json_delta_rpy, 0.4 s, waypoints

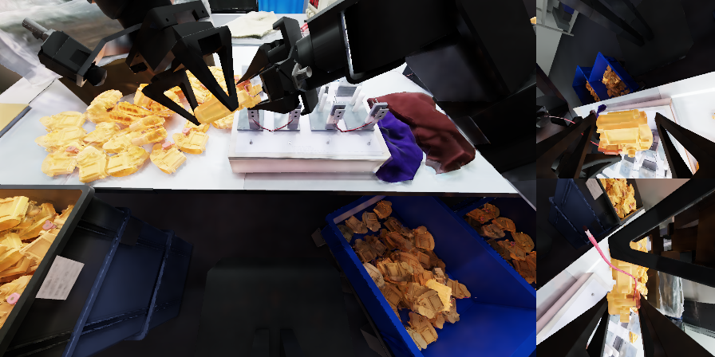R 465 55 773, 17 84 -52, 46 40 79, 34. L 420 105 779, -36 -45 -81, 34 75 -57, 84. Base. Camera 219 27 935, 50 0 -86, 0 -100 0

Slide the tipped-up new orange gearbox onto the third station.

{"right": {"rotation": {"roll": 0.0, "pitch": -0.1, "yaw": 0.0}, "grip": 0.15}, "left": {"position": {"x": -1.9, "y": 1.1, "z": 1.4}, "rotation": {"roll": 0.2, "pitch": 0.5, "yaw": -0.6}, "grip": 0.88}}
